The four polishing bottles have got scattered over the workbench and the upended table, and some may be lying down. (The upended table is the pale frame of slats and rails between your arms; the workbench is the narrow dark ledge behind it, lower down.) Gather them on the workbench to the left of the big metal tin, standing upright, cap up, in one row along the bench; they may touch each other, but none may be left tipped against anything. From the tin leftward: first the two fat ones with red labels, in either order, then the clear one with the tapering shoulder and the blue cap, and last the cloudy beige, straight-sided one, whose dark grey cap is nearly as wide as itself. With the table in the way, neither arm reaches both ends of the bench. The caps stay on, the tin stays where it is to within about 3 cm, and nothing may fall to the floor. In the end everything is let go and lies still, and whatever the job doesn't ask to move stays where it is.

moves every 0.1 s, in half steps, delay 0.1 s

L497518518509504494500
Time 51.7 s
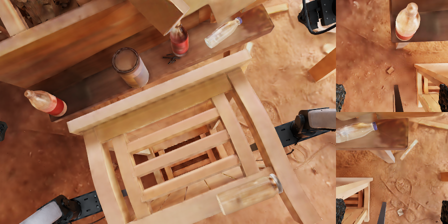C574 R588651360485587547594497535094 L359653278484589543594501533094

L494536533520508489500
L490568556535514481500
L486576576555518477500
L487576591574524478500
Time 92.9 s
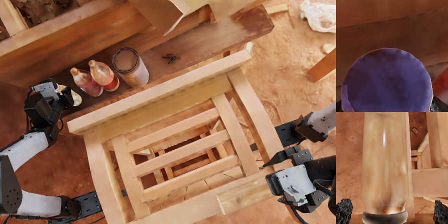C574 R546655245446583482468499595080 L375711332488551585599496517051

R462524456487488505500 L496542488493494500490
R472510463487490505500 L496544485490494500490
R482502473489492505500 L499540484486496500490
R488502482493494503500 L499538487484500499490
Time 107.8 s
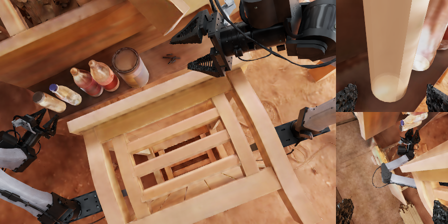C574 R495618313410544501541585467078 L352725307541517589591491460070

R500494503 L491424450504510498500
R500496503 L489408468506510502500
R499496502 L489416478506508502500
R499496502 L488428479504504498500
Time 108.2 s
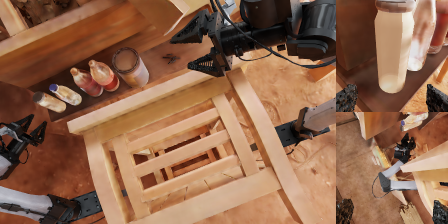C574 R495617313410544501541585467078 L349714302543516589590496457070

R499496504 L498456482501504496500
R499498504 L504470488499504494500
L505482493498502496500
L505488496497500498500
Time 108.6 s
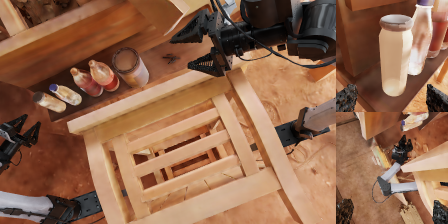C574 R495617313410544501541585467078 L348711300543517589590495457070

L505488496
L502486497
L502486497
L502486497
L502486497
L502486497
L502488497
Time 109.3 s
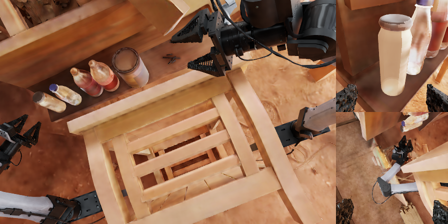C574 R495617313410544502541585467078 L348711300544517588590494457070

L501492498
hold
hold
hold
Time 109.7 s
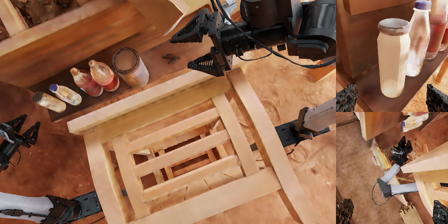C574 R495617313410544502541585467078 L349710300544517588590494457070

hold
hold
hold
hold
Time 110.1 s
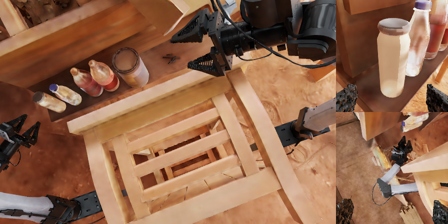C574 R495617313410544502541585467078 L349710300544517588590494457070

hold
hold
hold
hold
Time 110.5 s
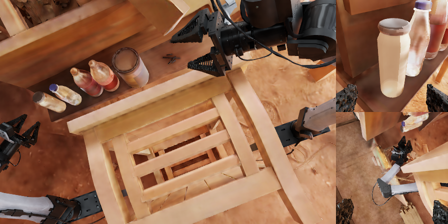C574 R495617313410544502541585467078 L348710300543517588590494457070

hold
hold
hold
hold
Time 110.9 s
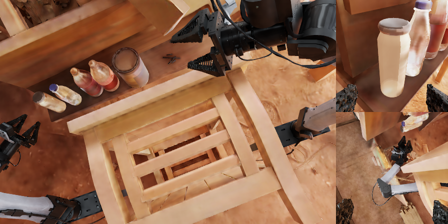C574 R495617313410544502541585467078 L349710300543517588590494457070

done
